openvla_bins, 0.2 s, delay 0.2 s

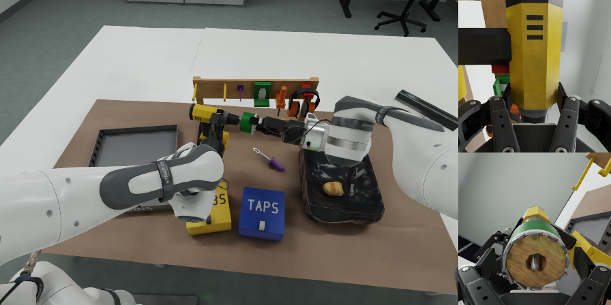R 68 -93 745, -96 -22 17, 15 11 98, 87. L -27 -112 761, 19 -80 57, -2 -58 -81, 55. Camera 866, -1 -58 -81

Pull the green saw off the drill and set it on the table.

128 128 129 128 128 128 243 128 128 128 128 128 128 42
